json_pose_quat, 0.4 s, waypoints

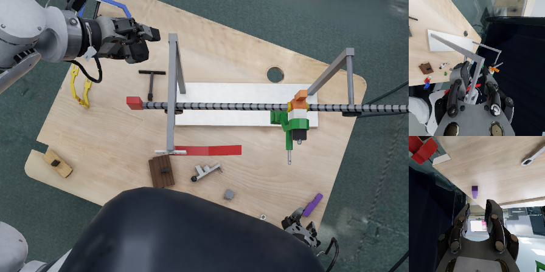R 238 -240 65, 53 -14 -84, 27 96 1, 34. L 422 208 404, 48 -56 -67, 47 -49 74, 27. Camera 193 9 1092, 15 6 -99, 37 -93 0
{"right": {"position": [0.238, -0.240, 0.065], "rotation": [0.281, 0.131, 0.950, -0.034], "gripper": 0.034}, "left": {"position": [0.422, 0.208, 0.404], "rotation": [0.381, 0.852, 0.333, 0.131], "gripper": 0.027}}

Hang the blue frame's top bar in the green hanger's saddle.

{"right": {"position": [0.239, -0.241, 0.057], "rotation": [0.259, 0.148, 0.954, -0.041], "gripper": 0.033}, "left": {"position": [0.452, 0.290, 0.291], "rotation": [0.202, 0.825, 0.516, 0.112], "gripper": 0.032}}
